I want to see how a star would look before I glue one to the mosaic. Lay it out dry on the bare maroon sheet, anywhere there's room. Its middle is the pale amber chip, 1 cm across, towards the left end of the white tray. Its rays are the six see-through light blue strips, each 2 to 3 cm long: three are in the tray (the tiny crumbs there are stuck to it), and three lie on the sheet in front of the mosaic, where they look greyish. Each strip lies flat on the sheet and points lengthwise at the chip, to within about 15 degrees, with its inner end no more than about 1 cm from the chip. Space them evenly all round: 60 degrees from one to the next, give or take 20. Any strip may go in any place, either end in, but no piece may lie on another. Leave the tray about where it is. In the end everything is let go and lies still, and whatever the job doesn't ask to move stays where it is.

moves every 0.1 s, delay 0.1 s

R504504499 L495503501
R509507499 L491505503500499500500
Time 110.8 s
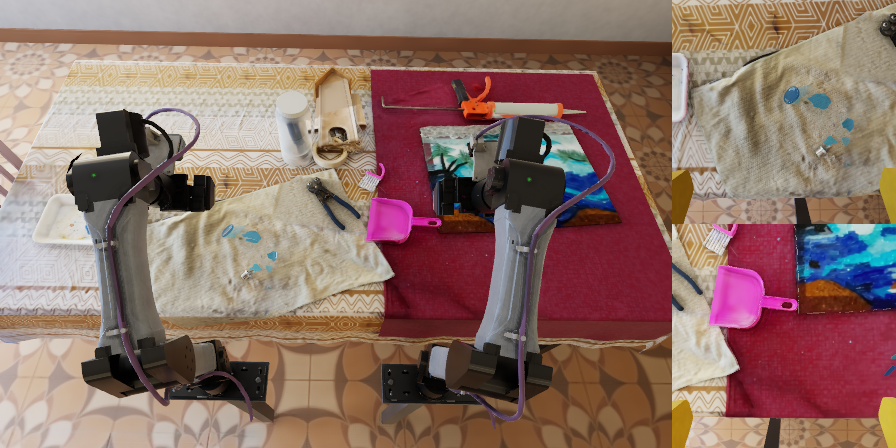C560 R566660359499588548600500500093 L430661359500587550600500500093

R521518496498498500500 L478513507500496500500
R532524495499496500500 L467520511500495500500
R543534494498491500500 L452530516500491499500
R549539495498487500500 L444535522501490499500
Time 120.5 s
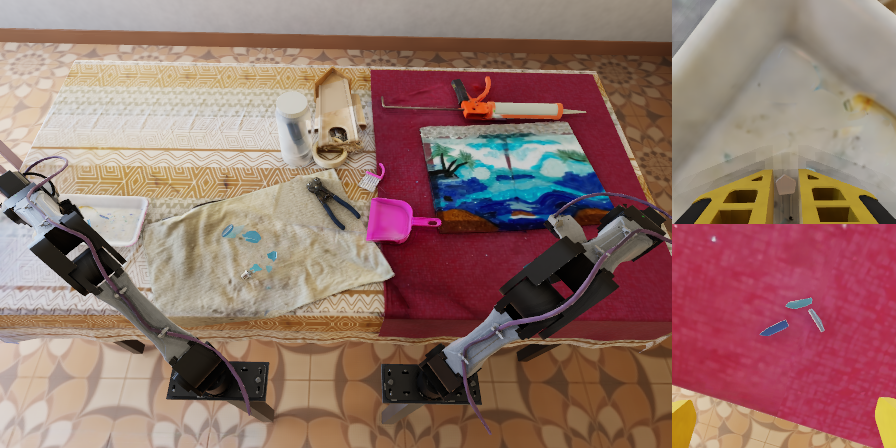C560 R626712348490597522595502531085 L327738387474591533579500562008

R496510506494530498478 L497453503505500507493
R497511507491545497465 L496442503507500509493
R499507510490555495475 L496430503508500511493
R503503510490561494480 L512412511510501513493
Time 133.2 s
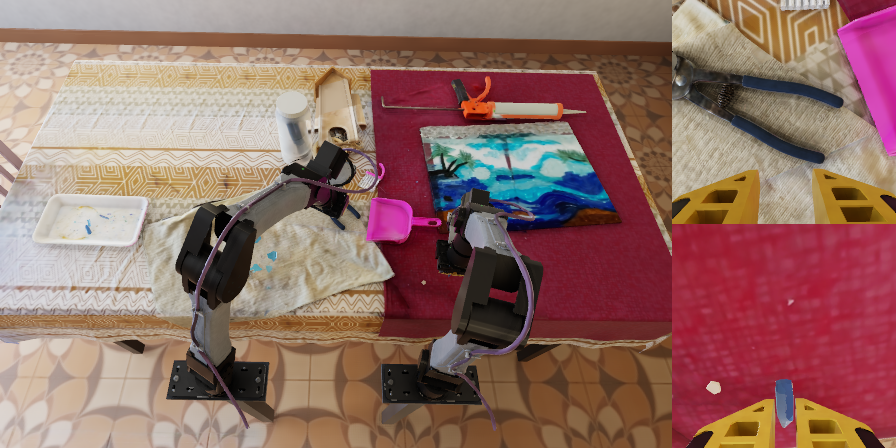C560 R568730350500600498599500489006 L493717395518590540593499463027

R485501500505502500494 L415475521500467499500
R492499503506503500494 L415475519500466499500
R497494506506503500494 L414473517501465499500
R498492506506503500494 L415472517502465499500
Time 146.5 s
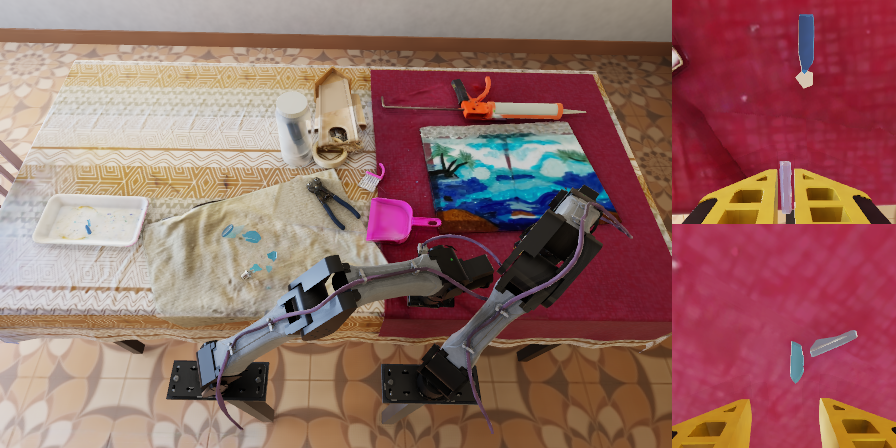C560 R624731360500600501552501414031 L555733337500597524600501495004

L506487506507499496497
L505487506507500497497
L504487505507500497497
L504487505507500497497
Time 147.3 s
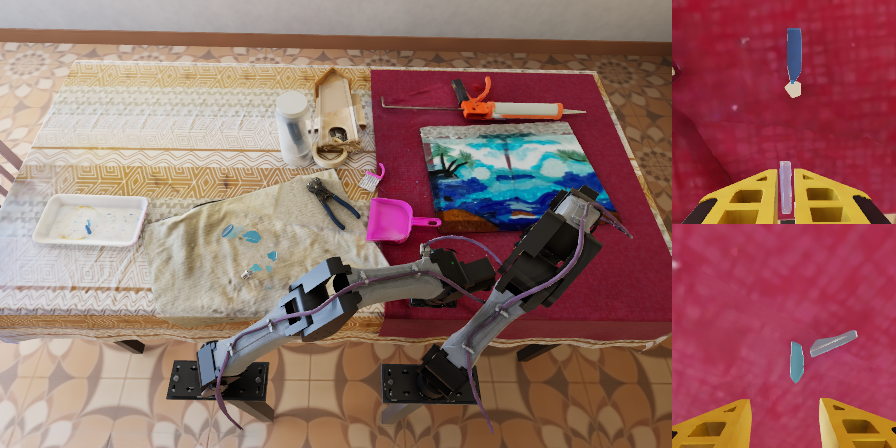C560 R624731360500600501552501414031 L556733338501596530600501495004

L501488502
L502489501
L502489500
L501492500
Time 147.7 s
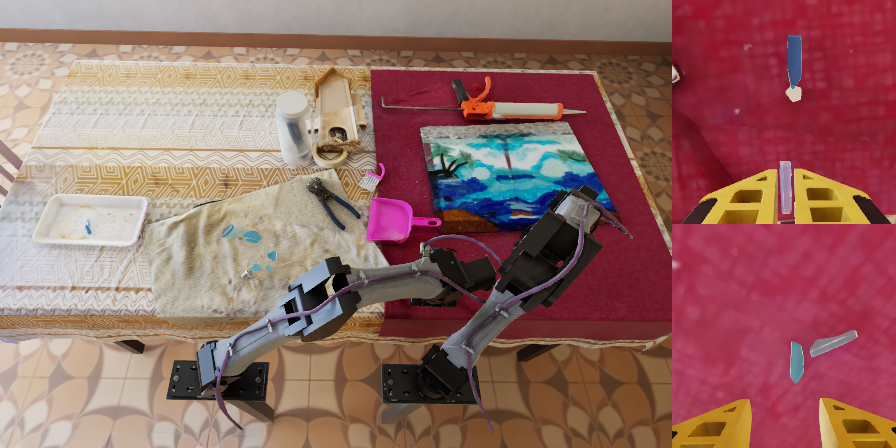C560 R624731360500600501552501414031 L557731339502595531600500495004

L501495500
hold
hold
hold
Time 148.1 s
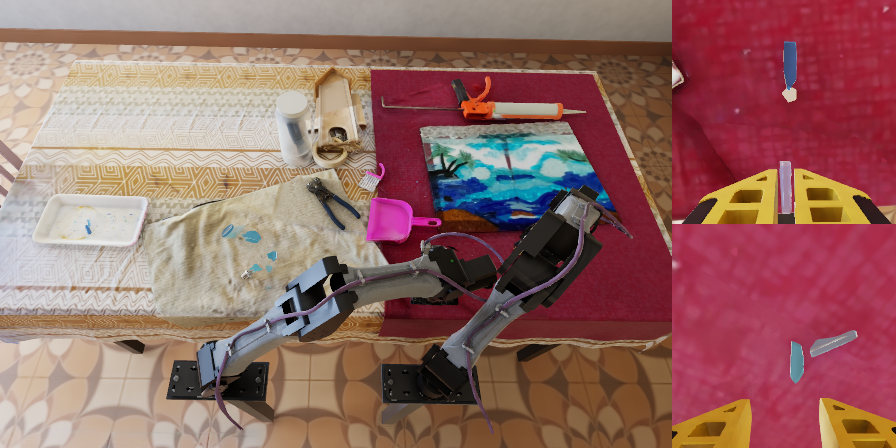C560 R624731360500600501552501414031 L557730339503595531600498495004

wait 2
R501502498500500501489 L501504500
R503504498500500501489 L502507501
R504506497499501501494 L504511501
R506508496 L505515502
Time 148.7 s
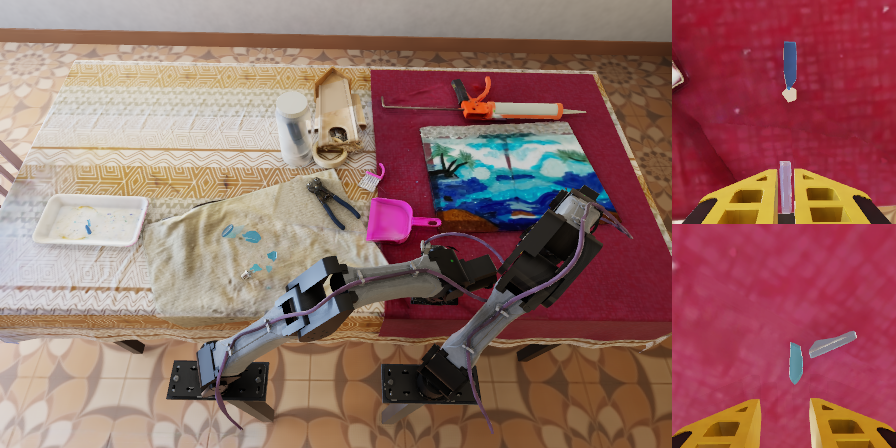C560 R624732360500600501551500414021 L557730339503595531600498495004

R505509497 L505520502
R504509497 L505525502499500502497
R504510499500500500500 L504529502498500503497
R503512500500499500500 L503532502498500503497
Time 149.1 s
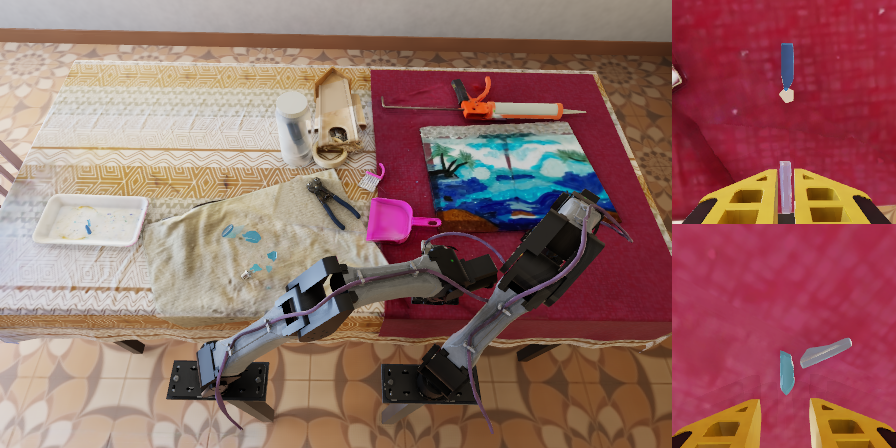C560 R625734359499600499550500414021 L558730339504595531600498495004

R503512500 L501533501498500504497
R503511500500499500500 L500532501498500504497
R503507500 L500530500498500504497
R503506500 L500528501498500503497
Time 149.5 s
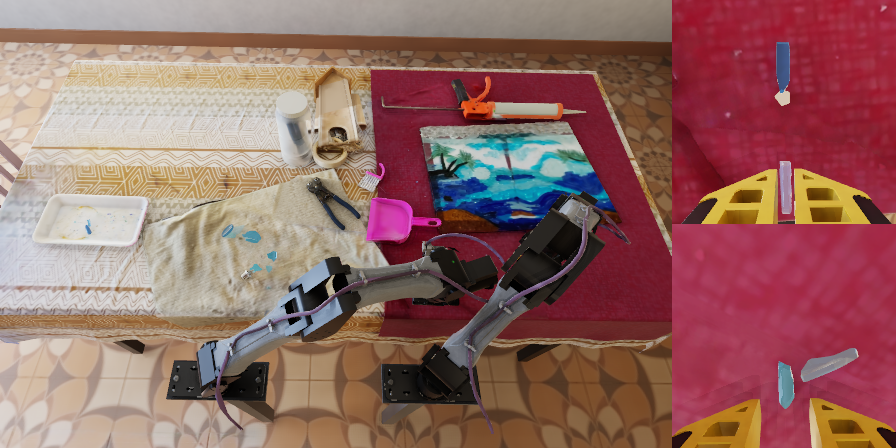C560 R625737359497600498551500414021 L558732339503595531600499495004

R503505500 L500526501498500503497
R503506501 L500525501498500503497
R503506500 L500526501498500503497
R503506500 L500525500498500503497
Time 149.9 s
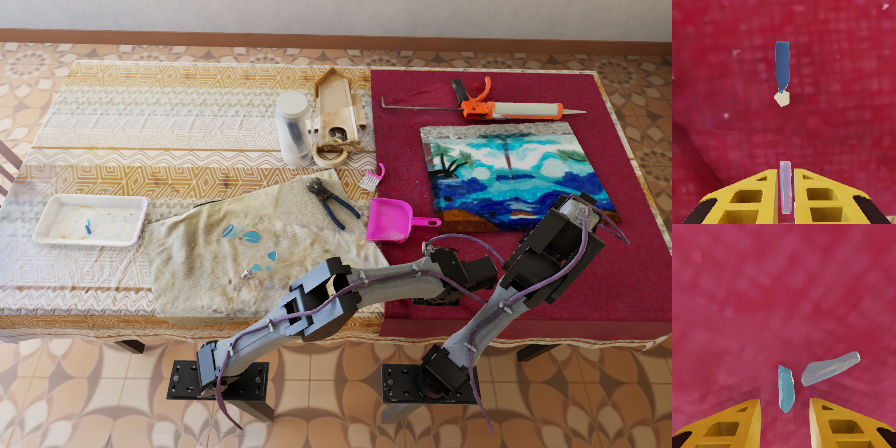C560 R625737359498600498551500414021 L558733339503595531600499495004

R503505500 L499522500498500503497
R502504499 L500514500
R502504499 L501504500
R502504500 L502499500
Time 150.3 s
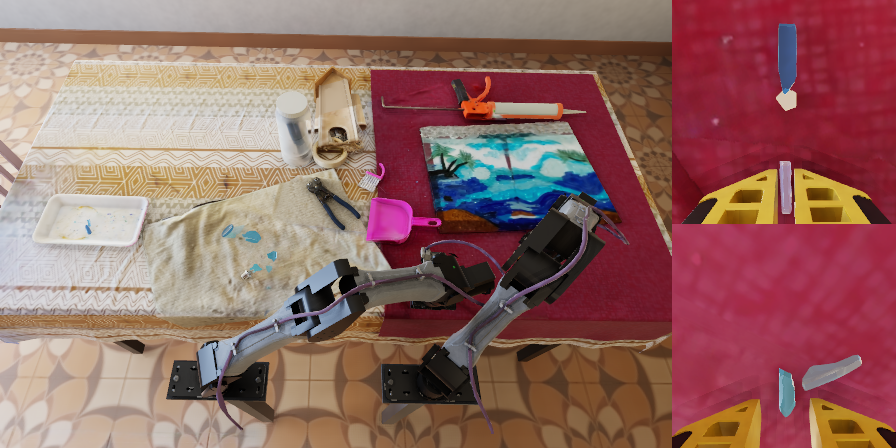C560 R625737359498600498551500414021 L558739339499595530600502495004

R501504499 L502498500
R500504498 L502498500
R498504498 L501498499
R497503497
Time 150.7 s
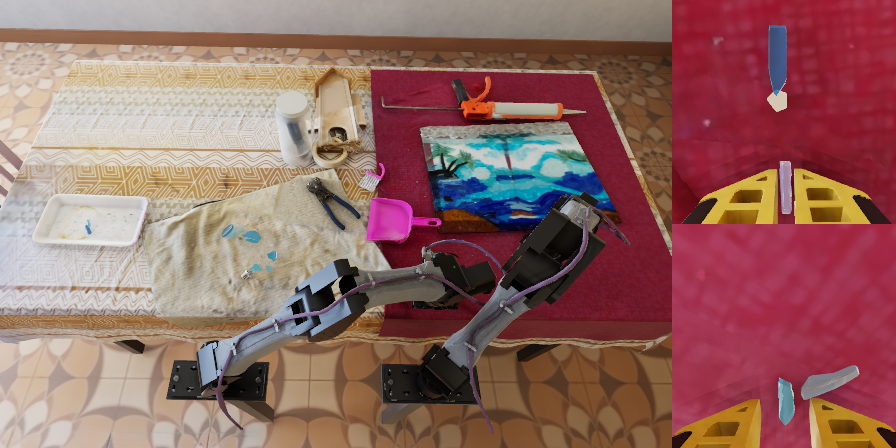C560 R626738360499600500551500414021 L559738339502595530600500495004

R497503497 L498501499
R498502498 L498501500
R498501499 L498501500
R499501499 L498500499
R498501498 L498500499
R498501499 L498501499
R499501499 L498501500
R499501499 L498501500
R499501499 L498501500
R499501499
R499501499 L498501499
R499501499499500501479 L498500499500500500514
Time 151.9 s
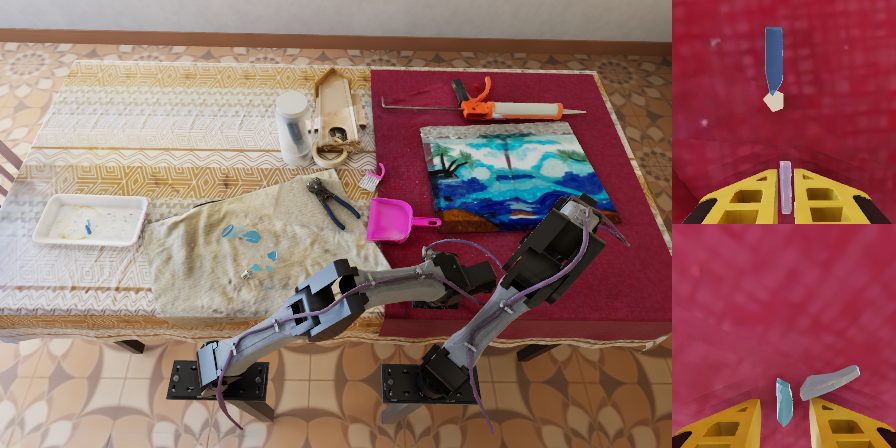C560 R626738360499600499551500414021 L559738339502596530600500495004

R499501499499500501479 L498500499500500501507
R499501498499500500494
R499501498499500500495
R499501498499500500495 L498500500
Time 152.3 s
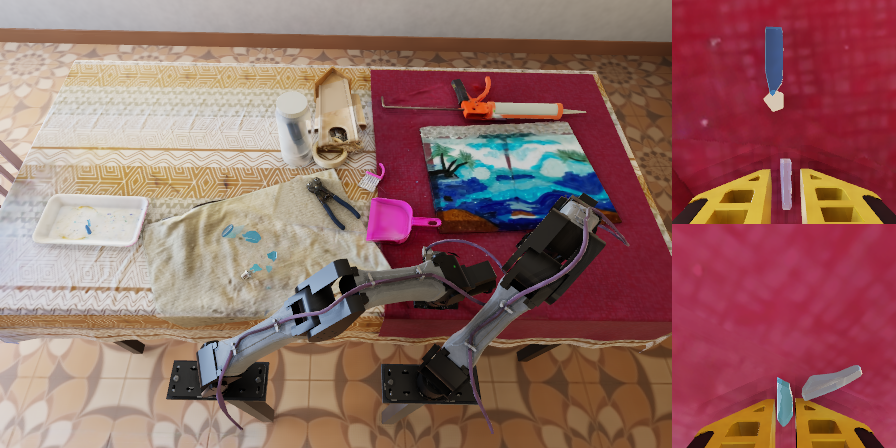C560 R626738360498600500551501414006 L559738339501596530600500495011

R499501498
R499501499
R501493500501500499495 L501490501501500498500
R502485502503500497495 L504480502502500496500
R503475503505500495495 L505466502503500492500
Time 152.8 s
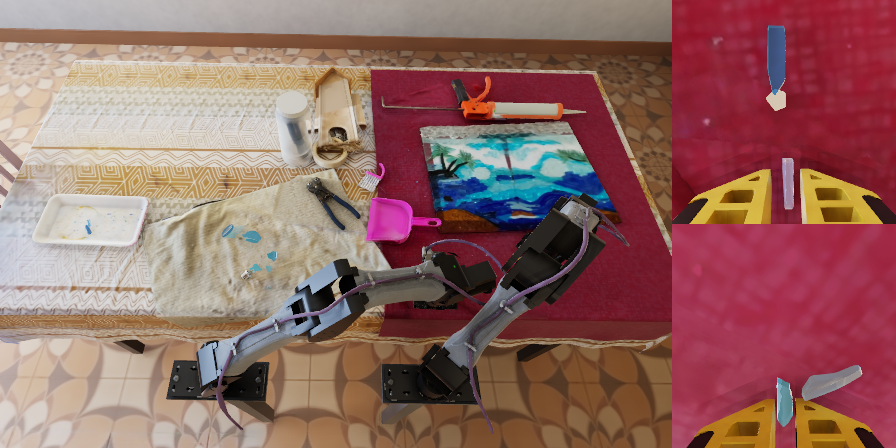C560 R626738360498600500551501414006 L559738339501596529600500495011

R504464504507500493495 L506453503504500489500
R505456505509500491495 L507441503504500487500
R508448507511500489495 L511432504505500484500
R492440504511490488495 L499427518506500484500
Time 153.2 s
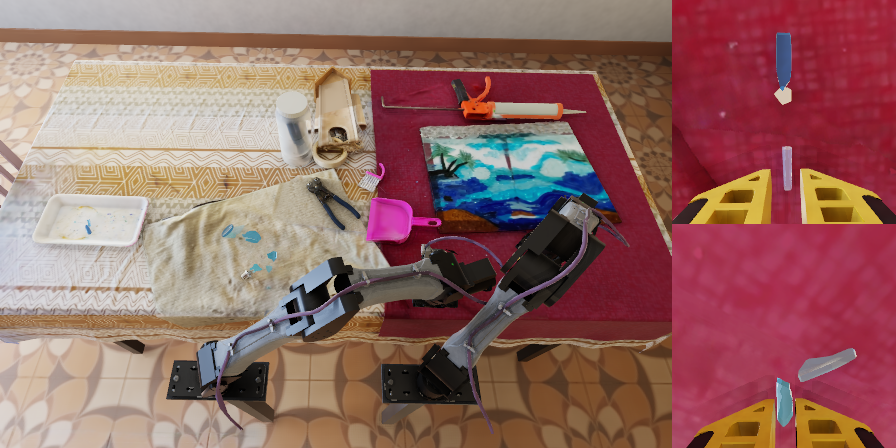C560 R625733359501600503552502414006 L559728339507595531600494495011

R475437500511479489495 L484426531506499485500
R459444497509462489495 L465429548506498487500
R451451498507449489495 L454431561506497488500
R449467499504439491495 L448446563506498491506
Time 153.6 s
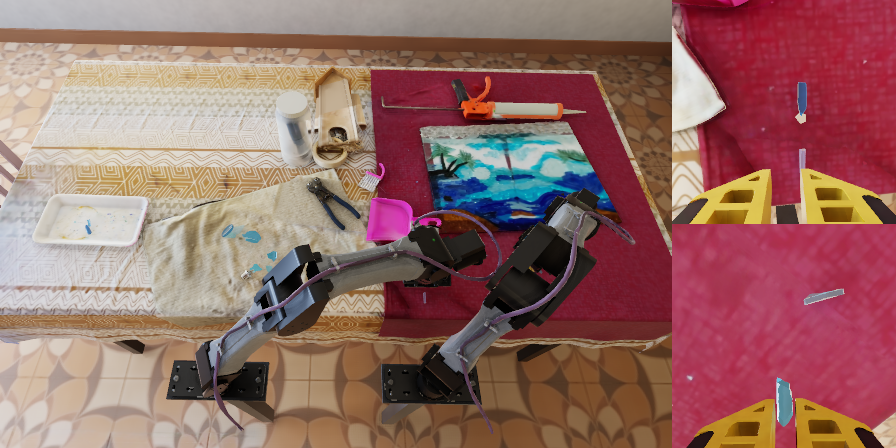C560 R613721354506599508577500436006 L545712353511593534599489500012

R450479498501436492495 L447461560505499493506
R453485497500434493495 L446479554504501496507
R452485496501433493495 L446489552503501497500
R453484497502433492495 L445492551504501497505
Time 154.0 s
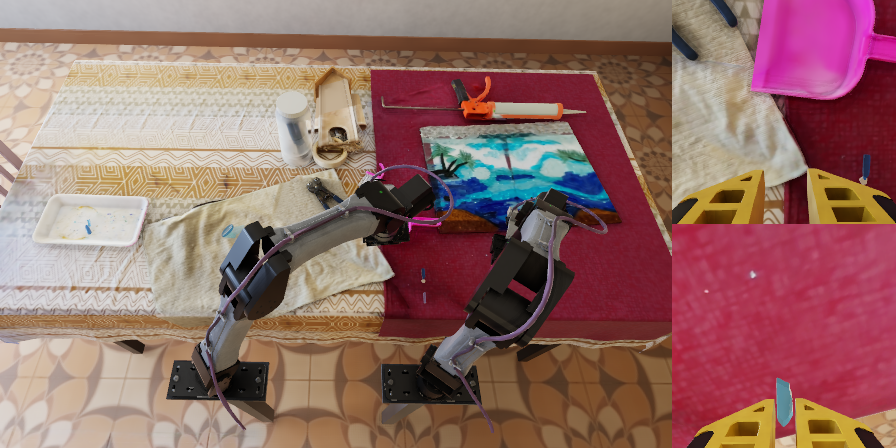C560 R599722351504600507599497486006 L525710369506594534599492506019

R451484496503433492495 L444489552505500496500
R450489496503435493495 L443486551506500495505
R450494494503438494495 L442484550507500495500
R452502493502445496495 L439484547507500496505
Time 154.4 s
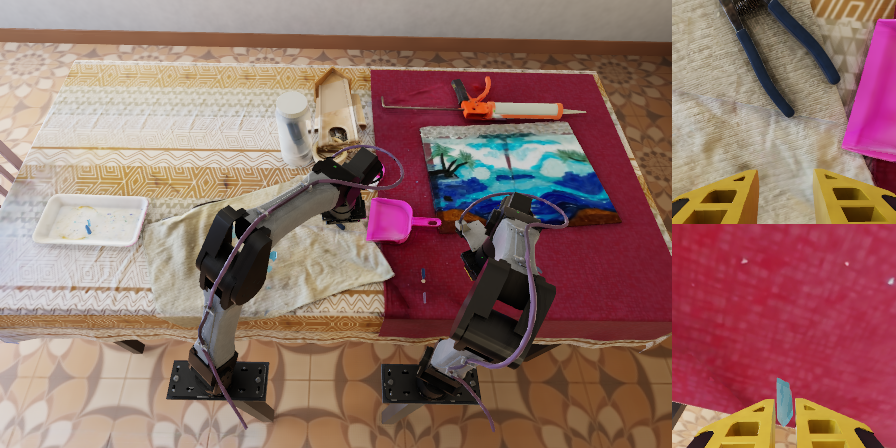C560 R582723347503600506587495549006 L501714383500595530599496512025

R453509494501451497495 L437485544507500496500
R462511498503467498495 L435484541508500497500
R471510503505480498495 L433482538508500497500
R484503510508491498495 L431479535509500497500
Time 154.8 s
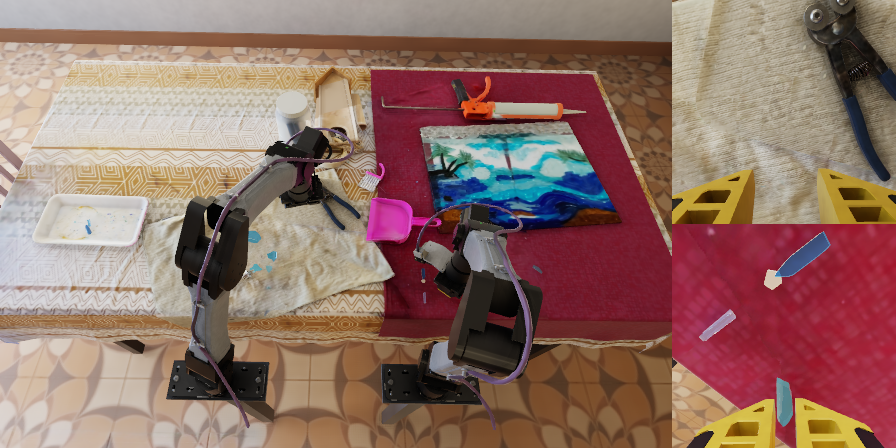C560 R568731340500600498561502579006 L476717395496596528598498519028

R492499515510496498495 L430477533510500497500
R498494516510498498495 L428478530510499498500
R499491515509499498495 L427478527510499499500
R499489514508499498495 L426479525510500499500
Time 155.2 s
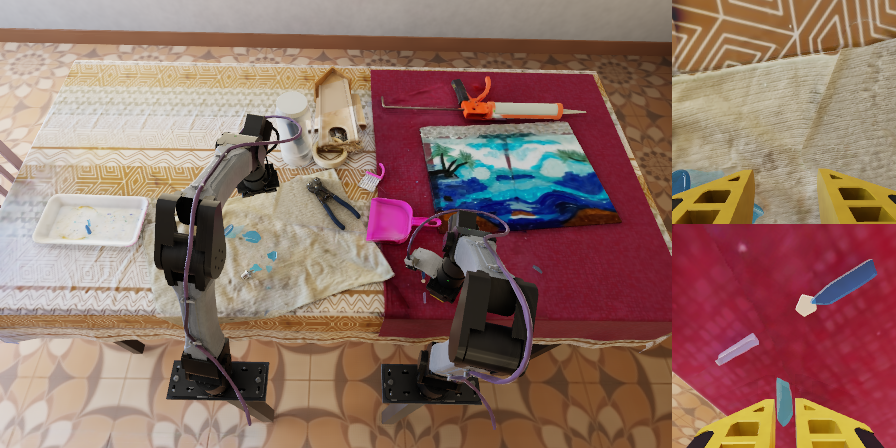C560 R566733340500600500558500581006 L449717401493596527596499527028

R499489513508499498495 L425479524511500500500
R499489512507499498495 L423480524511500500500
R499489512507499498495 L422481524511500501500
R499490511507500499495 L421486521510500501500
